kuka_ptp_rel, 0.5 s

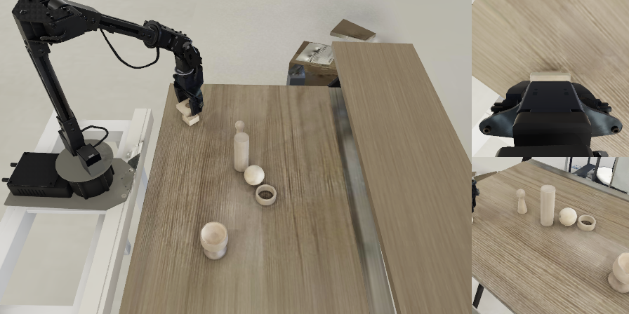R joints 46 1 33 1 53 2, 181 192 51, 0 1 -100, 67 -74 -1, 43. Camera 319 -478 645, -3 65 -76, 100 4 0

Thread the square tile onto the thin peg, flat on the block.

PTP_REL {A1 0.04, A2 2.10, A3 1.27, A4 0.09, A5 -3.37, A6 -0.03}
GRIP(33.3)
